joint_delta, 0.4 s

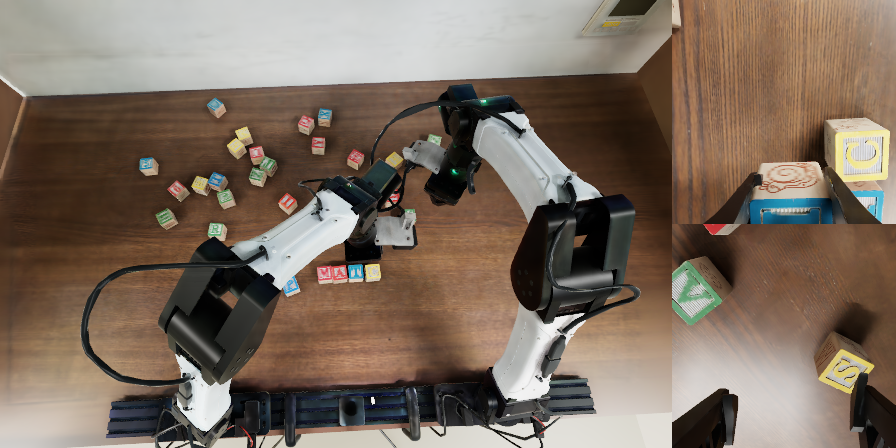R joints 6 120 98 -68 1 -49, 406 -210 90, 0 -1 -100, 83 -56 0, 61. L joints -42 117 85 -48 10 48, 295 -49 60, -1 -24 -97, -100 -3 1, 30. Camera 70 25 794, 36 -1 -93, -4 -100 0

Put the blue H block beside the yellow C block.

R500500500500500500501 L410523533525486412488
